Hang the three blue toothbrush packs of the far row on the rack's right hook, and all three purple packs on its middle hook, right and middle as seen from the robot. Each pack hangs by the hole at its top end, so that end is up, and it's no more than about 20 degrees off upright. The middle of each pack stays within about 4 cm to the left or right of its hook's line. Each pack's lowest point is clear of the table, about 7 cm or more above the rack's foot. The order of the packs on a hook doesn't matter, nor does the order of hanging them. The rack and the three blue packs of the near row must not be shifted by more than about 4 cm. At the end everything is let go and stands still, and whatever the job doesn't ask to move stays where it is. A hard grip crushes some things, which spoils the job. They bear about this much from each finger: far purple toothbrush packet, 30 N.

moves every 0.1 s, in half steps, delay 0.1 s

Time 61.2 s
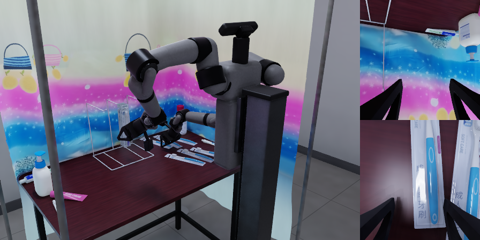C519 R480689696458583536565500576058e560620628 L439632594425557534458500409055e474540516

R495490509
R497492510
R498494509
R498494509
R496494507
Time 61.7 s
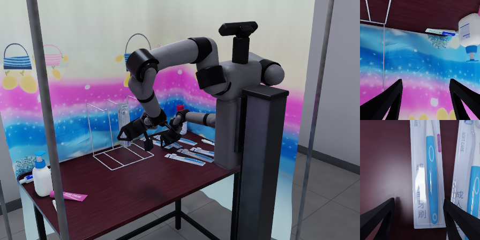C519 R481689696458583536565500576058e559620628 L439632594425557534458500409055e474540516

R499496504
R497496503
hold
hold
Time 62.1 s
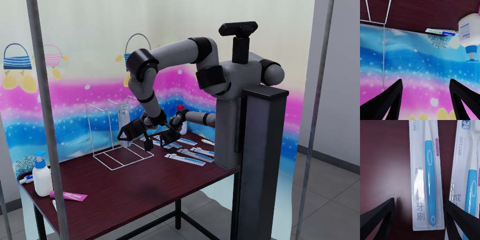C519 R480688697458583537565499576058e559619628 L439632594425557534458500409055e474540516

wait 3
R502504501
R502506501
R500506500
R498506499
R497502500500500500463
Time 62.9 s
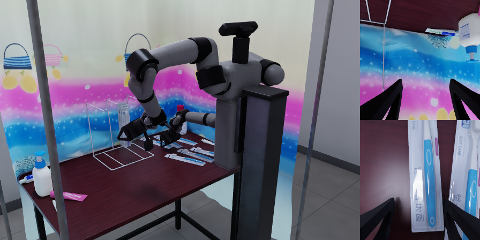C519 R480689697458583537565499576058e559619628 L439632594425557534458500409055e474540516

R500502500500500500463
R500500500500500500476
hold
hold
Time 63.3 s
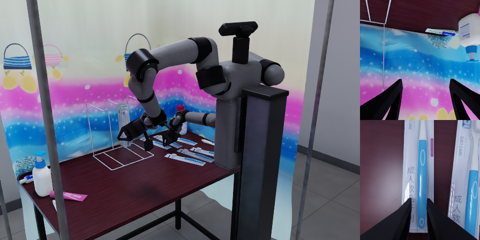C519 R480689697458583537565499576019e559619628 L439632594425557534458500409055e474540516

hold
R500502500500500500530
R500502500500500500530
R500500500500500500518
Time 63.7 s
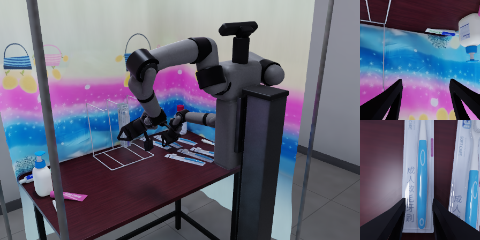C519 R480689697458583537565499576039e559619628 L439632594425557534458500409055e474540516

hold
hold
hold
hold
R500502500
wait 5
R498502499
R498504499
